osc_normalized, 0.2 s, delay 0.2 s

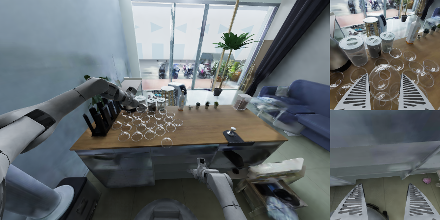R 436 -232 -193, 50 -1 -87, -2 -100 0, 119. L 747 233 225, 65 -28 -70, -39 -92 0, 85. Base. Camera 50 23 657, 84 1 -55, 2 -100 1

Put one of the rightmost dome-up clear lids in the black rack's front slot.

[-0.001, 0.000, -0.001, 0.000, 0.000, 0.000, -0.98, -0.064, 0.584, 0.118, -0.001, 0.004, 0.169, -0.42, 0.000, -0.002, 0.000]
